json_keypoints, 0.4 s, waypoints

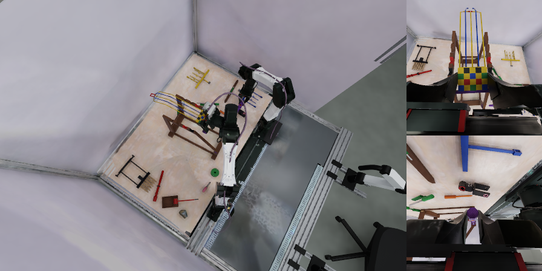R 215 -333 106, -9 30 -95, -99 -8 7, 24. L 329 -14 357, 94 2 -35, 4 -100 5, 72. Camera 128 300 1298, 15 -24 -96, -84 -54 1
{"right": {"points": [226.5, -368.8, 220.3, 237.2, -330.8, 104.9, 193.6, -334.3, 108.0]}, "left": {"points": [216.6, -16.2, 398.9, 331.0, -59.9, 359.8, 327.4, 32.1, 355.0]}}

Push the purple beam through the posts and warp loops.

{"right": {"points": [226.5, -368.8, 220.3, 225.4, -331.8, 105.7, 205.5, -333.3, 107.2]}, "left": {"points": [192.8, -17.6, 318.2, 305.5, -40.5, 275.5, 303.7, 10.6, 274.0]}}
